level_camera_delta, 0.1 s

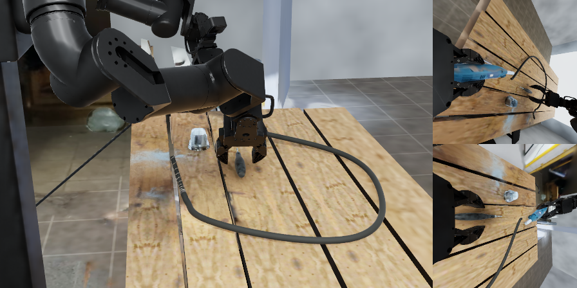R 49 519 1229, -2 74 67, 100 0 3, 53. L 15 499 1572, 30 72 -63, -89 -2 -45, 41. Camera 547, 0 37 93, 100 1 0

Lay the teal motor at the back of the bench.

R500485494500506500502 L521480471500505497459
